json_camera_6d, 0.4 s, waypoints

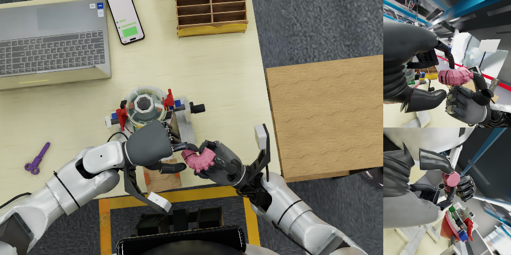R 41 62 974, -52 -2 -85, -75 -47 47, 24, tips 66 97 113, 67 125 144, 46 91 76, 21 106 83, 1 113 79. L -8 64 978, 80 7 59, -48 66 58, 47, tips 61 -98 111, 59 -147 127, 32 -104 59, 13 -114 66, -8 -116 61. Camera 1233, 0 -20 -98
{"right": {"position": [0.041, 0.062, 0.974], "rotation": [0.415, -0.880, -0.229, -0.745, -0.474, 0.469], "gripper": 0.024, "thumb": [0.066, 0.097, 0.113], "index": [0.067, 0.125, 0.144], "middle": [0.046, 0.091, 0.076], "ring": [0.021, 0.106, 0.083], "little": [0.001, 0.113, 0.079]}, "left": {"position": [-0.008, 0.064, 0.978], "rotation": [0.345, 0.752, -0.562, -0.484, 0.655, 0.579], "gripper": 0.047, "thumb": [0.061, -0.098, 0.111], "index": [0.059, -0.147, 0.127], "middle": [0.032, -0.104, 0.059], "ring": [0.013, -0.114, 0.066], "little": [-0.008, -0.116, 0.061]}}

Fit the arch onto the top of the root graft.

{"right": {"position": [0.041, 0.062, 0.974], "rotation": [0.416, -0.880, -0.231, -0.745, -0.475, 0.469], "gripper": 0.000, "thumb": [0.066, 0.097, 0.112], "index": [0.067, 0.125, 0.144], "middle": [0.046, 0.091, 0.076], "ring": [0.021, 0.106, 0.083], "little": [0.001, 0.113, 0.079]}, "left": {"position": [-0.008, 0.065, 0.978], "rotation": [0.341, 0.753, -0.563, -0.484, 0.654, 0.581], "gripper": 0.000, "thumb": [0.059, -0.111, 0.096], "index": [0.057, -0.140, 0.125], "middle": [0.032, -0.104, 0.059], "ring": [0.013, -0.114, 0.066], "little": [-0.008, -0.116, 0.061]}}
